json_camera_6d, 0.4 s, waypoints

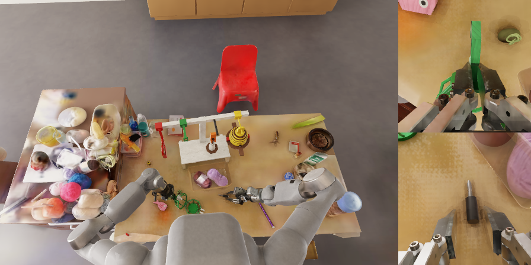R 169 382 1409, -66 21 72, 21 -87 45, 33. L -139 379 1358, 30 55 78, 39 -82 42, 8. Camera 1451, -1 -46 -89
{"right": {"position": [0.169, 0.382, 1.409], "rotation": [-0.720, -0.451, -0.528, 0.214, -0.867, 0.449], "gripper": 0.033}, "left": {"position": [-0.139, 0.379, 1.358], "rotation": [-0.869, -0.180, 0.460, 0.391, -0.819, 0.420], "gripper": 0.008}}

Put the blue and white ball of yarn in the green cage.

{"right": {"position": [0.229, 0.356, 1.375], "rotation": [-0.768, -0.420, -0.484, 0.197, -0.874, 0.445], "gripper": 0.034}, "left": {"position": [-0.139, 0.379, 1.358], "rotation": [-0.869, -0.181, 0.461, 0.392, -0.819, 0.418], "gripper": 0.000}}
